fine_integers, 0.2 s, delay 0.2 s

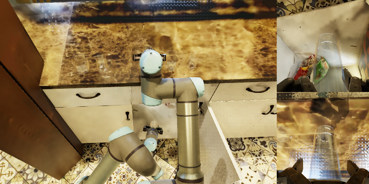R 627 -73 93, 71 -4 -70, 5 100 0, 87. L 566 -132 -619, 70 -16 -69, 22 97 0, 59. Camera -41 -1 860, 52 -2 -85, -4 -100 -1
62709,-7287,9344,568,23503,-284,8699,56624,-13238,-61856,2635,23251,-1127,5889

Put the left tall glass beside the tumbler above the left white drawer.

60655,-7226,11380,555,23505,-279,8760,55655,-12025,-59536,3025,23210,-1280,1866
